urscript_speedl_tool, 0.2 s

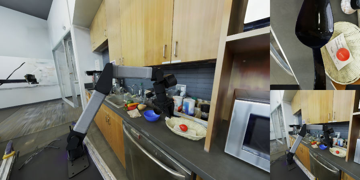R 193 237 438, 28 95 15, 87 -32 37, 17. Camera 397, -1 19 98, 100 3 0

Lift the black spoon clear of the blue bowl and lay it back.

speedl(in_tool([0.067, 0.011, 0.012, 0.00, 0.00, 0.00]), a=5)
rq_move(255)
